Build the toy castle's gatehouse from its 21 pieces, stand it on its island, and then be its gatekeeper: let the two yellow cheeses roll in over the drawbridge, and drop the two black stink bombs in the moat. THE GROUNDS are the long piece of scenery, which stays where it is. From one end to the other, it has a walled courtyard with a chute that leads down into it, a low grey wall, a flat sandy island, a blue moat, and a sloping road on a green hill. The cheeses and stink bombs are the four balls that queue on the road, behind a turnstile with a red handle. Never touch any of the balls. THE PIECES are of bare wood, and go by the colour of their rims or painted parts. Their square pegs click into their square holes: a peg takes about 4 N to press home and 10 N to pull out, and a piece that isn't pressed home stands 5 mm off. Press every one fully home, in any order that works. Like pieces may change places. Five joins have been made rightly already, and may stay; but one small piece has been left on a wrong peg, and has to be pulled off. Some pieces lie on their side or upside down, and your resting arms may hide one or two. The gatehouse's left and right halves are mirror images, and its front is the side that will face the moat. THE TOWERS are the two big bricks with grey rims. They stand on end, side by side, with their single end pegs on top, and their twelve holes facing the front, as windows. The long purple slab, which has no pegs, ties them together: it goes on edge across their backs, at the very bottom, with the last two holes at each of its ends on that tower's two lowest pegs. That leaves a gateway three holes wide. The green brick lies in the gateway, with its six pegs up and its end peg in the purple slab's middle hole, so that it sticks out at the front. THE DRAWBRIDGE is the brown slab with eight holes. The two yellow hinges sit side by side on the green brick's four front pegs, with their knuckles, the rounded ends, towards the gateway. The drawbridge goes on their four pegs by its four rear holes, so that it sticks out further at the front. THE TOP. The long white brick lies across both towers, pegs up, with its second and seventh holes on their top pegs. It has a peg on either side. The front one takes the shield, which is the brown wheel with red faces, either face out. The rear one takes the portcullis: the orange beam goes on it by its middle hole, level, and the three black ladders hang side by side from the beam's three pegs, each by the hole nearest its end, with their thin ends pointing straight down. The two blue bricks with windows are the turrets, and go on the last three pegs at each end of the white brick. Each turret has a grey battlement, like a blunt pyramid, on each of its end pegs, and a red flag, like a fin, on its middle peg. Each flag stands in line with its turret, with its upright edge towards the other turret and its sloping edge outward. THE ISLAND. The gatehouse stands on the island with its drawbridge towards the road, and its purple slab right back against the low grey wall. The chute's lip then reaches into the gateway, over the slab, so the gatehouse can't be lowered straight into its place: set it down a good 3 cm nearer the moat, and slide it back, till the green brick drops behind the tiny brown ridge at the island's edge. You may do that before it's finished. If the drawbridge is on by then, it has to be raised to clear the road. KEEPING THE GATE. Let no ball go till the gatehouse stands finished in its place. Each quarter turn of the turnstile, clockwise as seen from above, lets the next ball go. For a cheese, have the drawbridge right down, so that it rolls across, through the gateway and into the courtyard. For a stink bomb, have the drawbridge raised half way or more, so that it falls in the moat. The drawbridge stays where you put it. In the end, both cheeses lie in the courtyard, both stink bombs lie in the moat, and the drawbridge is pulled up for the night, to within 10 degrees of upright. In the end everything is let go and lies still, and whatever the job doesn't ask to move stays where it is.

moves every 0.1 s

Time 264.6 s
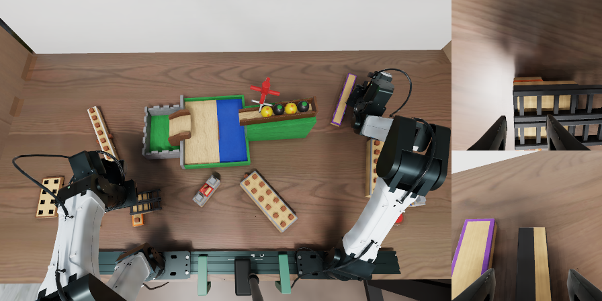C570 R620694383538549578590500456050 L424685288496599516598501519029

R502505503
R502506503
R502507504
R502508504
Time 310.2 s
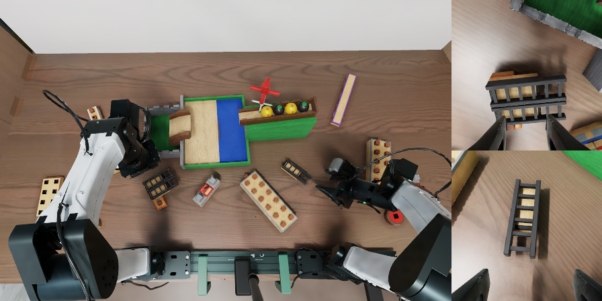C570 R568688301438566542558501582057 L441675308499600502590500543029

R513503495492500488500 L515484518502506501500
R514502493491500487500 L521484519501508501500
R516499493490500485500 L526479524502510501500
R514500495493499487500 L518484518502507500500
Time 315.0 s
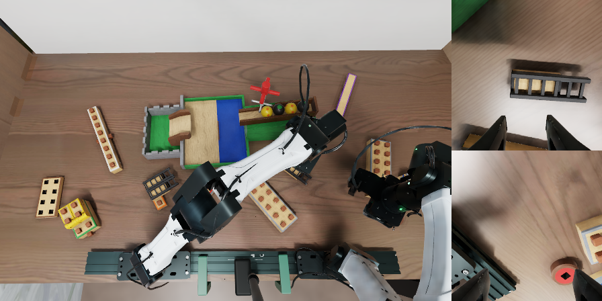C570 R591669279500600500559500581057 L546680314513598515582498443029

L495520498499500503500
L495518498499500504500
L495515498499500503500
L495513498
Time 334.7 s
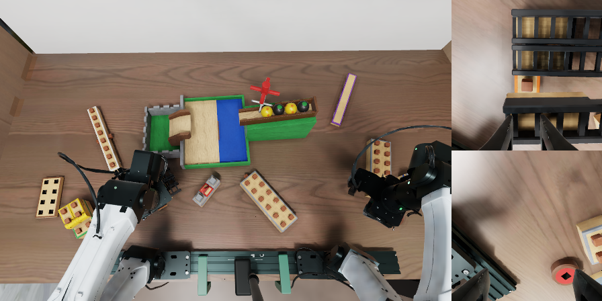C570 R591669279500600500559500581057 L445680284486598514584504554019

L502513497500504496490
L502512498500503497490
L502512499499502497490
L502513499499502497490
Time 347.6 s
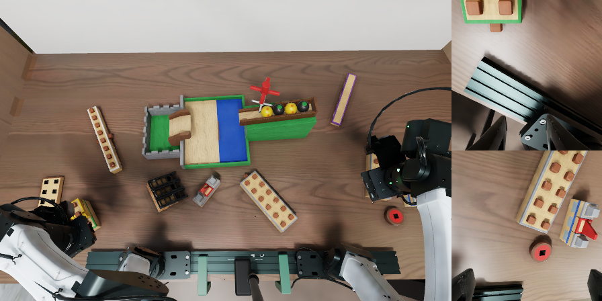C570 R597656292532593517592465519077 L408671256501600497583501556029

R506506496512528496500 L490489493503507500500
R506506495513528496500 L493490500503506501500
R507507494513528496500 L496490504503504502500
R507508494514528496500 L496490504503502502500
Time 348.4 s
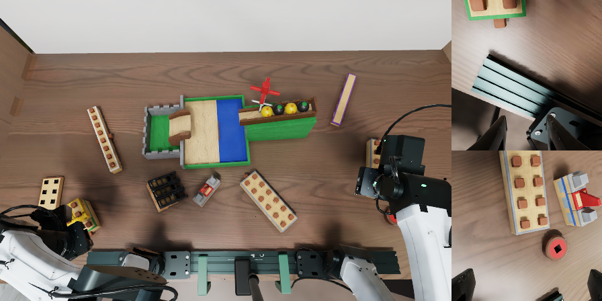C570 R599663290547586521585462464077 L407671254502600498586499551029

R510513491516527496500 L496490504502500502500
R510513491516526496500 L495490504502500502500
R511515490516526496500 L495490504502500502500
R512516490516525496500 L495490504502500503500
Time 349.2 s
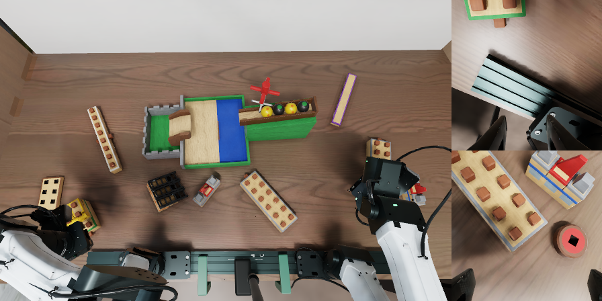C570 R604676286561576523557478421077 L407671254502600498586499551029

R518522480516525495500 L495491504502500502500
R519524477516526495500 L496491504502500502500
R518524475514524495500 L496491504502500502500
R517521476512521495500 L495491504502500502500
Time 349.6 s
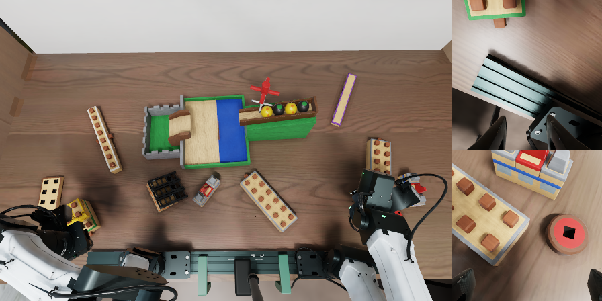C570 R608684281568571520537491408077 L407671254502600498586499551029

R515517478509517495500 L495491504502500502500
R511510483506513496500 L496491504502500502500
R509508485504510496500 L496491504502500502500
R509507487504509496500 L495491504502500502500
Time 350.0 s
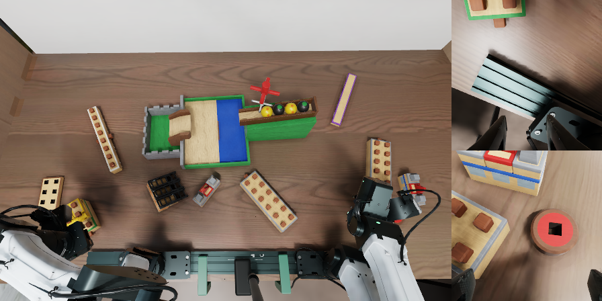C570 R611688277571568518527497404077 L407671254502600498586499551029

R509507486503508496500 L495491504502500503500
R508506487503508497500 L496491504502500502500
R508506488502507497500 L496491504502500502500
R507505490502506497500 L495491504502500502500
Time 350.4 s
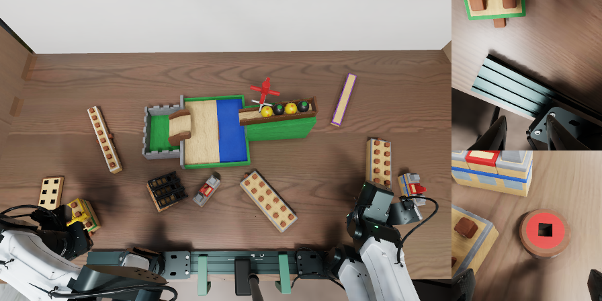C570 R612690275573566517522500403077 L407671254502600498586499551029

R507505491501505497500 L495491504502500502500
R508506493500504498500 L495491504502500502500
R507505493499503498500 L495491504502500503500
R504505493497502499500 L496491504502500502500
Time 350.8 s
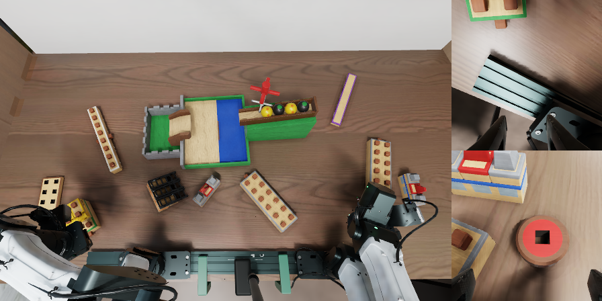C570 R614691275575564516519503402077 L406671254502600498586499551029

R502504493497501499500 L497492504
R502502494 L497493503
R502502495 L497493503
R502502495 L497494503
R502502495 L497494503
R502502495 L497494503
R502502495 L497494503
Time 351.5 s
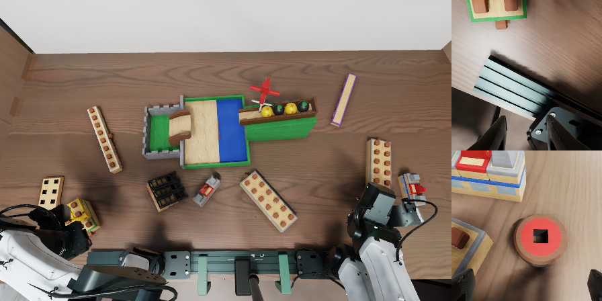C570 R614691274575565516519502402077 L406670254502600498586499551029

R502502495 L497494503
R501502495 L498496502
R501502495 L500497502
R501501495 L500498501
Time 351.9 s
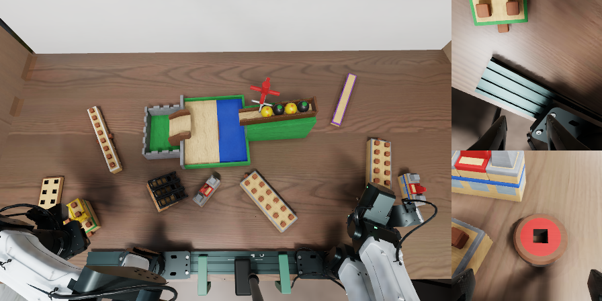C570 R614691274575565516519502402077 L406669255501600499586500551029

R502501495
R502501495
R501502495
R501502496
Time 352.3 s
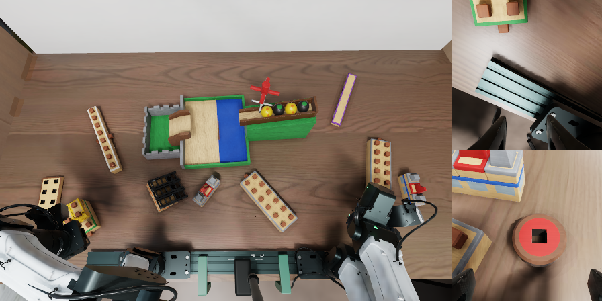C570 R614692274575565515519501402077 L406669255501600499586500551029

R501501496
R501501496
R501501496
R501501496
R501501496
R501501496
R501500497
R502500498
R501499499
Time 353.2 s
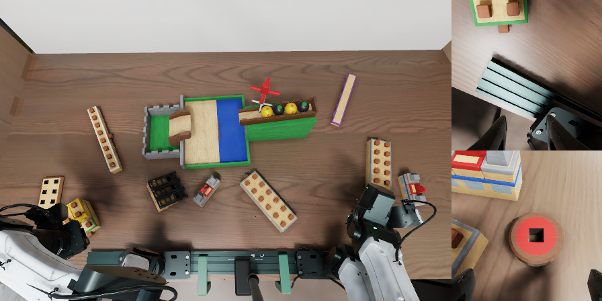C570 R615692274575564515519501402077 L406669255501600500586500551029

R501499499
hold
R504502498
R507505498
R508508498
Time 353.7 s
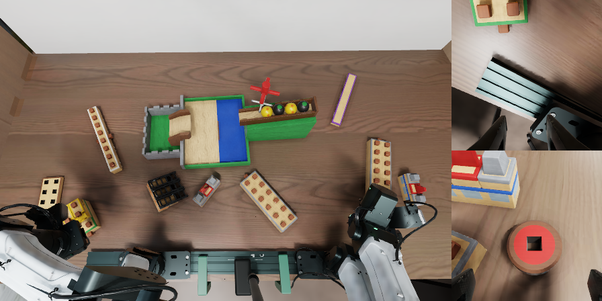C570 R617692273577562514516502401077 L406669255501600500586500551029

R506510499497499502500
R504510500497498503500
R501507502498497503500
R501507502499497502500
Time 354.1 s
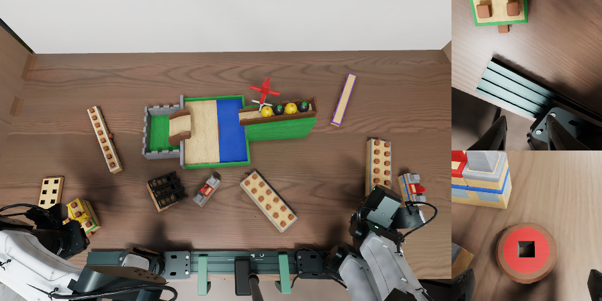C570 R619694272577563512516499401077 L406669255501600500586500551029

R503507504500497502500
R501507502499498502500
R500507501499498503500
R500505502500498502500
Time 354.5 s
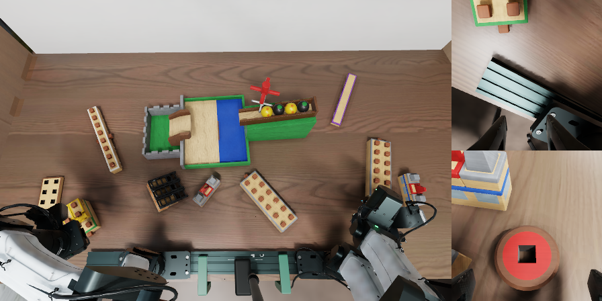C570 R620695273577563512516499401077 L406669255501600500586500551029

R500504503
R498504502500498502500
R498503502
R499502502
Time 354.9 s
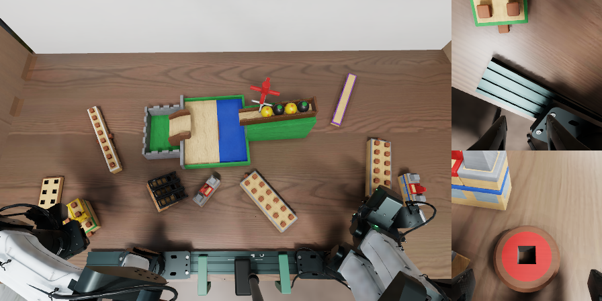C570 R620696273576564511516498401077 L406669255501600500586500551029

R499502503
R499502503
R498502503
R498502503
R498502503
R498502503
R498502503
R498502503
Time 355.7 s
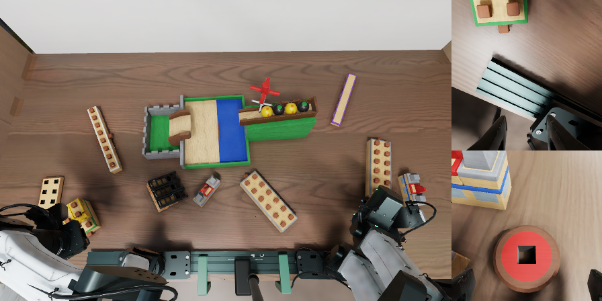C570 R620696273576564512516498401077 L406669255501600500586500551029

R499501503
R499501502
hold
hold
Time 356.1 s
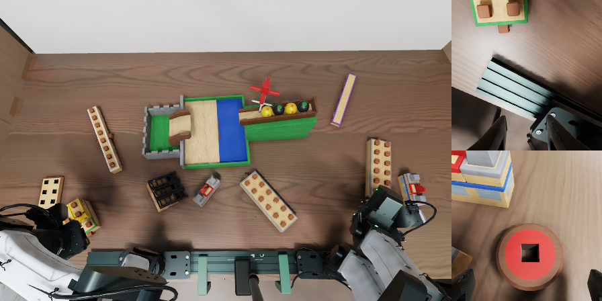C570 R620696273575564513517499402077 L406669255501600500586500551029

hold
R504502501
R507504501
R506505499
R504506499
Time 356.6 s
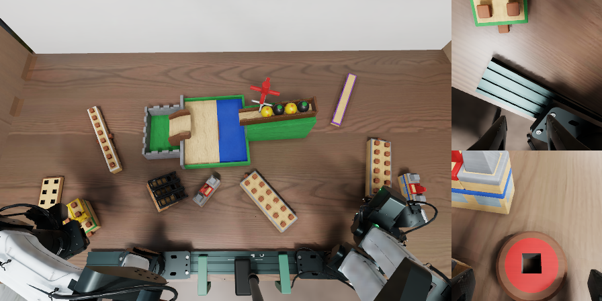C570 R622697274576564513517500401077 L406669255501600500586500551029

R505506500
R505507500
R503506499
R502505499
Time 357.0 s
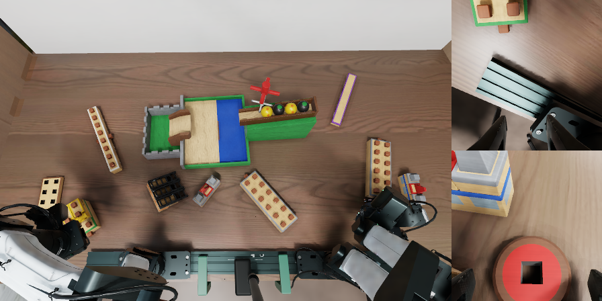C570 R624699274576564513517500401077 L406669255501600500586500551029

R503504500
R502503500
R501502499
hold
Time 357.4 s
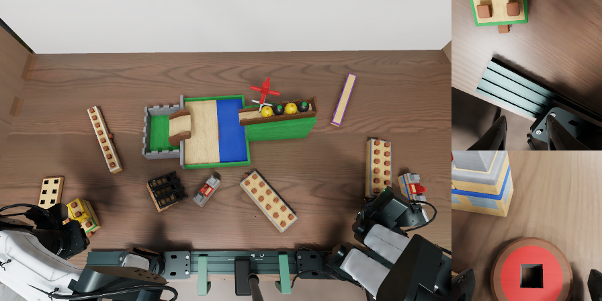C570 R624699274575565513517500402077 L406669255501600500586500551029

hold
hold
hold
R501500500501500500460 L498500493
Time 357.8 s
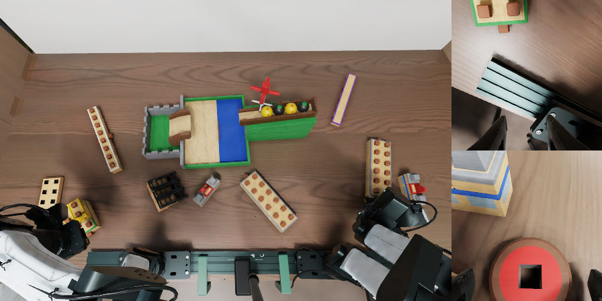C570 R624699274575565513517499402067 L406669255501600500586500552029

R500500500501500500460 L496500486
R500497500500500500482 L495500481
R499493500499500500488 L495500479500503500500
R499482498499501497488 L497500485500504501500
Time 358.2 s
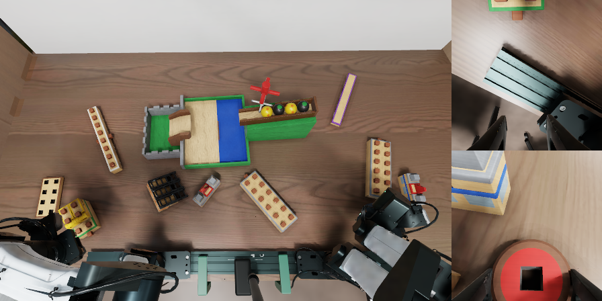C570 R623699273574566512517498402050 L404669249501600500584500555029

R501472499499501494488 L499500492500505501500
R502459509500498490490 L500501497500505500500
R502449519500495486490 L500502498500503500500
R502446524500494485490 L500502498
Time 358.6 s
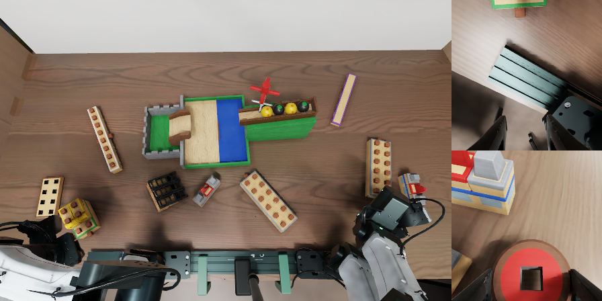C570 R620691274576563514523493403050 L404668248500600500585500552029

R499449528500492487490 L501502499
R495453531500489490490 L501502499
R493454533500488491490 L501502499
R489456535501486493490 L501502499
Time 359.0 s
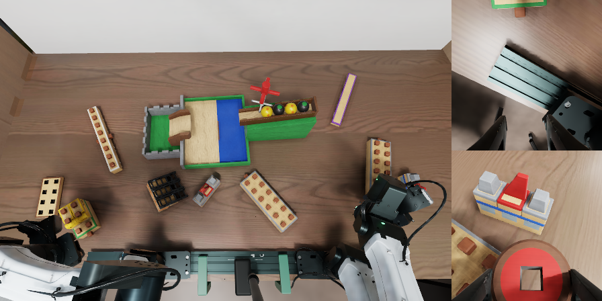C570 R617681282578558523536489408050 L404668248500600500585500552029

R486459536500485494490 L501502499
R486462534501486495490 L501502499
R483463534501485496490 L501502499
R480465534500484497490 L501502499
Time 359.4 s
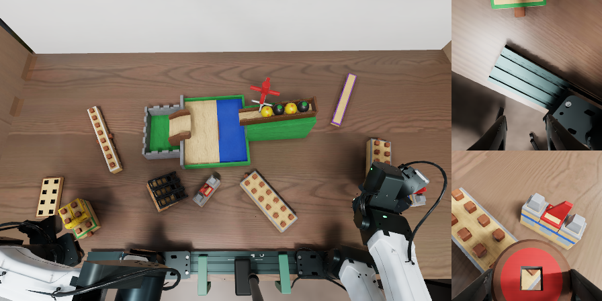C570 R611672292574557536552486416050 L404668248500600500586500551029

R479468534500485497490 L501502499
R476470534500484498490 L501502499
R473471534500483499490 L502502499
R473472532500483500490 L502502500
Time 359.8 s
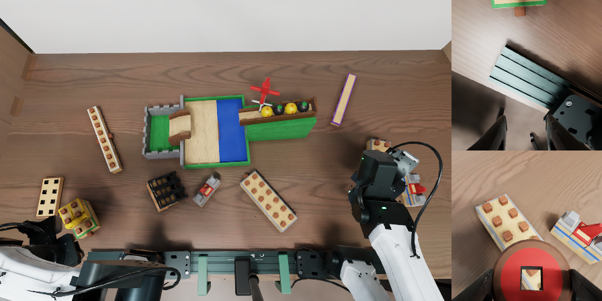C570 R604666302567557546565483426050 L404668248500600500586500551029

R471472532500483500490 L502502500
R468473532500482500490 L502502500
R468474530500483500490 L502502500
R466475529500482501490 L502502500
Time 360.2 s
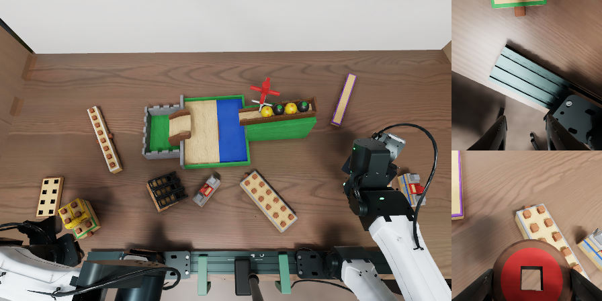C570 R595661310558559556578481440050 L404668248500600500586500551029

R464476529500482501490 L502502500
R464476528500482501490 L502502500
R462477526500482501490 L502502500
R459477525499482501490 L502502500
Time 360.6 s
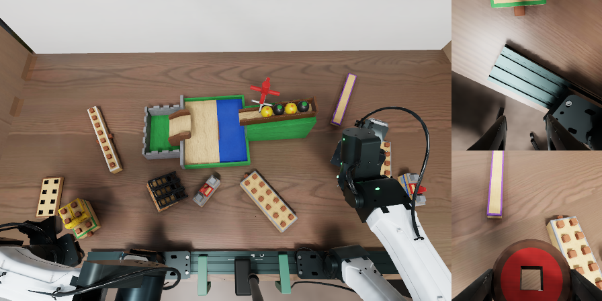C570 R584657318546562564588480456050 L404669248500600500586500551029

R460478524499482501490
R458478523500482501490
R457479521500482501490
R456479520500482501490
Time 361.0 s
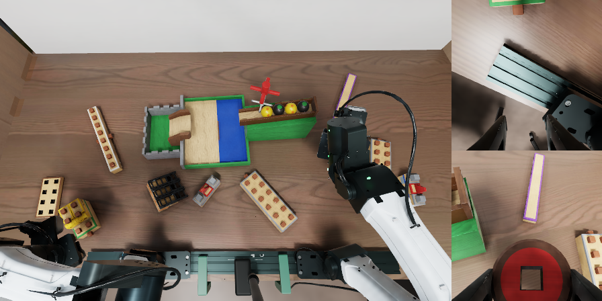C570 R571654324533564569594479474050 L404669248500600500586500551029

R455480519500482502490
R454480517499482502490
R454481516499482502490
R452481515500482502490
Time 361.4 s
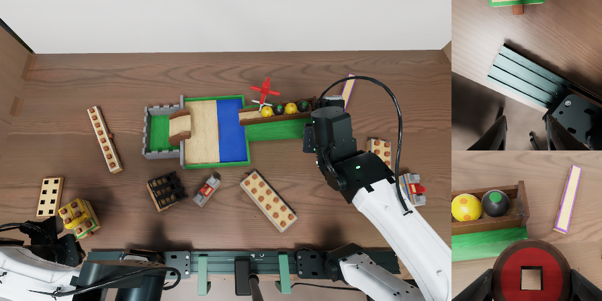C570 R558651329520566572598480492050 L404669248500600500586500551029

R451482513500481501490
R450483512499481501490
R450484510499481501490
R449484509499482502490
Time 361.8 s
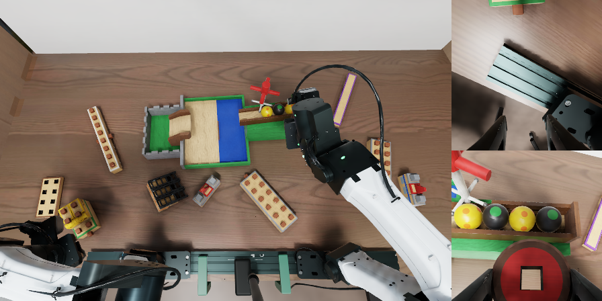C570 R544649332506569572597480511050 L404669248500600500586500551029

R449485507499482502490
R448485505500481502490
R447486503500481502490
R446487502499481502490
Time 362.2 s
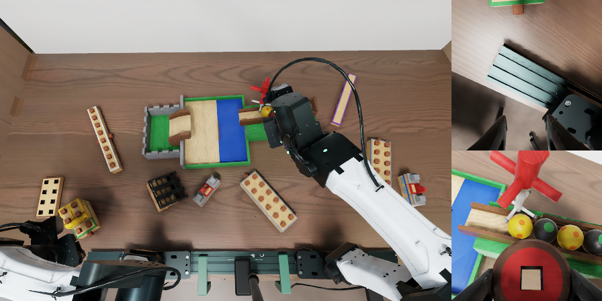C570 R529648334493570571594481529050 L404669248500600500586500551029

R446487501499481502490
R446488499499481502490
R446488497499481502490
R461489497500486502490
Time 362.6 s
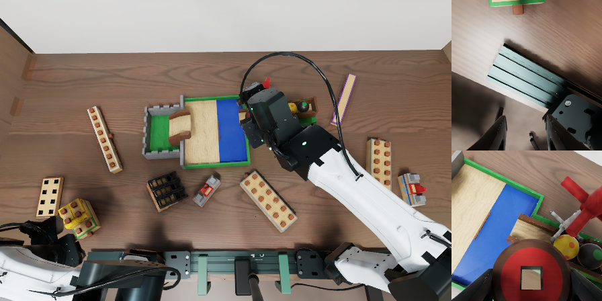C570 R515648334480572566587482546050 L404669248500600500586500551029

R461490496500486502490
R457490495500485502490
R448490493500483502490
R460491493500486502490
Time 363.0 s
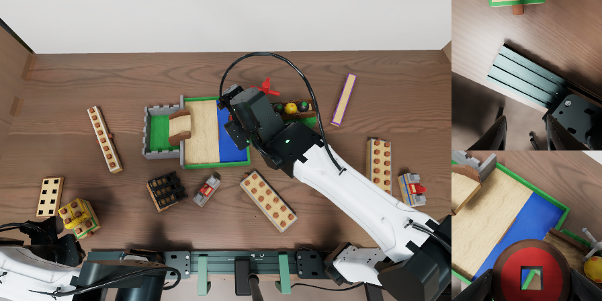C570 R503649332471573562580483558050 L404669248500600500586500551029

R461492492499486502490
R457491491499485503490
R449492489499483503490
R459493490499486502490
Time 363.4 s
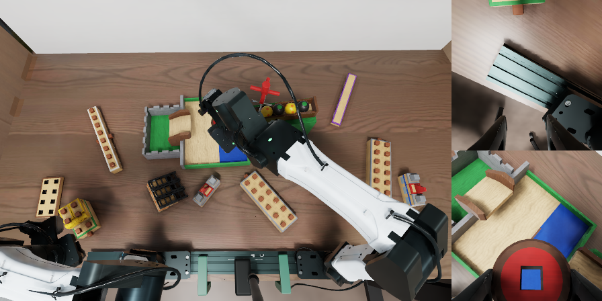C570 R492649330463574556571484568050 L404669248500600500586500551029

R460493488499486502490
R458494487500485503490
R450494483499482503490
R460494486499486503490
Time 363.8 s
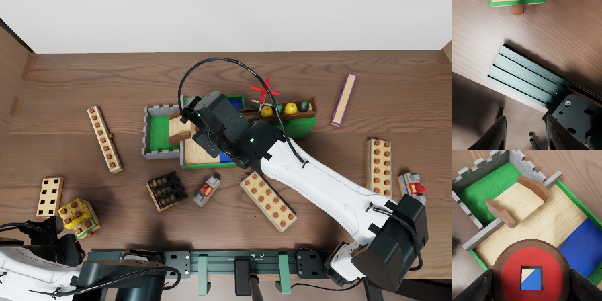C570 R481651327456576549561486578050 L404669248500600500586500551029

R460494486500486503490
R458495483500485503490
R451497480499482503490
R461496483499485503490
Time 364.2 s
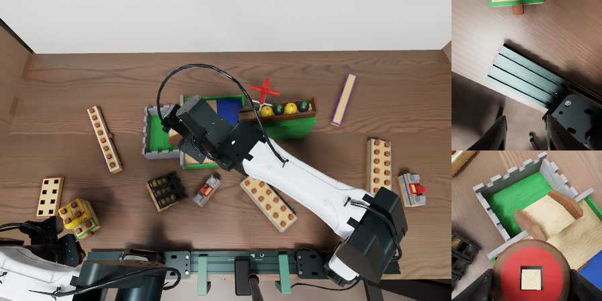C570 R470653323450576541550487586050 L404669248500600500586500551029

R462497482499485503490
R460497479499484503490
R453499475499482503490
R462499478499485503490
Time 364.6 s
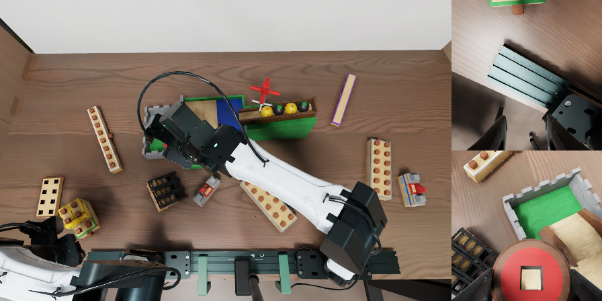C570 R460656318444576532537488592050 L404669248500600500586500551029

R464500477498485503490
R462500477498484504490
R456502472498482504490
R465501475498485503490
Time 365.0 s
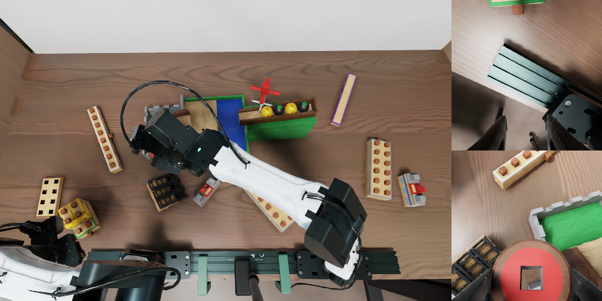C570 R450659312439576523524491597050 L404669248500600500586500551029

R466502474499485503490
R464502473499484504490
R459505469498482504490
R467503474498485504490
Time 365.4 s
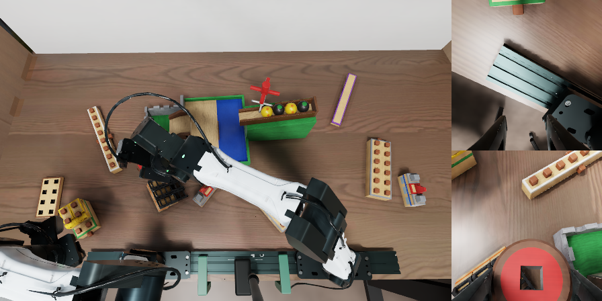C570 R441663305436576513511492599050 L404669248500600500586500551029

R469504473498485504490
R467504472498484505490
R461507468498481505490
R470505472498485504490
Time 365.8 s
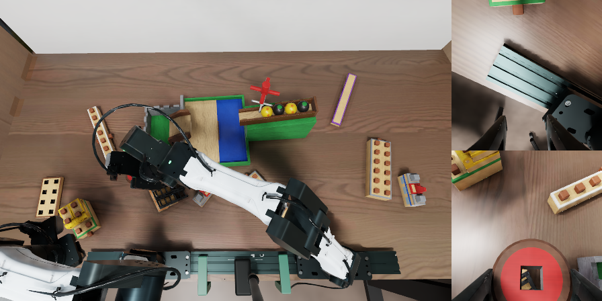C570 R433668299434575502497494600050 L404669248500600500586500551029

R472508471498484504490
R471509471498483505490
R467512468497481505490
R468520464497479505490
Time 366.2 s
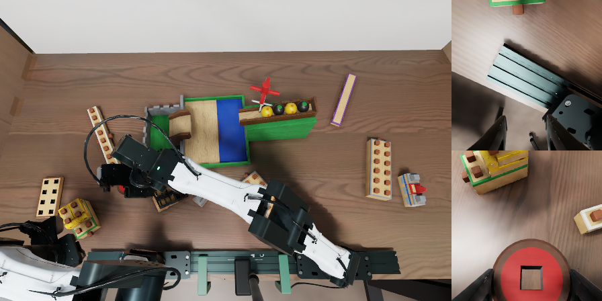C570 R426674293433574491483496598050 L404669248500600500586500551029

R470523463496478506490
R473522466496479506490
R475523472496479507490
R479523476496480508490
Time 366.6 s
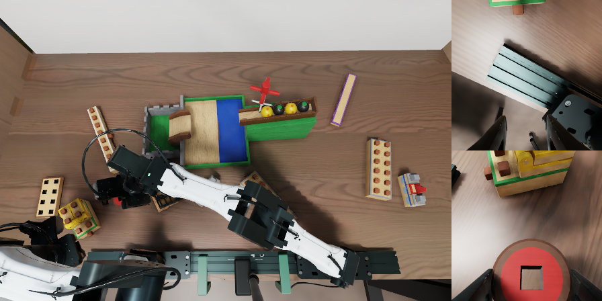C570 R419686286434572477465499594050 L404669248500600500586500551029

R483523479496481508490
R487513482497486507490
R490508488497489506490
R491504492498491506490
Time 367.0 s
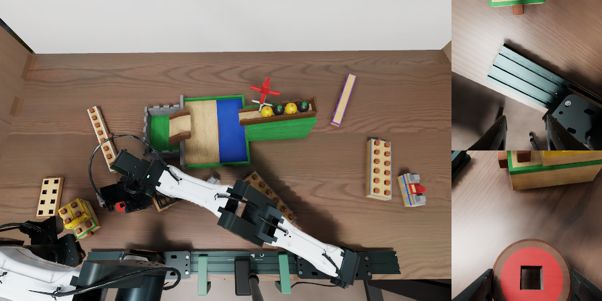C570 R417694283436569467455500589050 L404669248500600500586500551029

R492505495498492506490
R494508495497493505490
R494507496497495504490
R494501498498496504490
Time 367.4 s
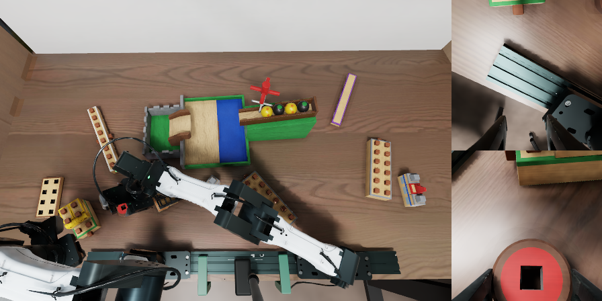C570 R417698282437568463450501587050 L404669248500600500586500551029

R494499499498497504490
R493498499499497504490
R494501498499498504490
R495504498498498503490
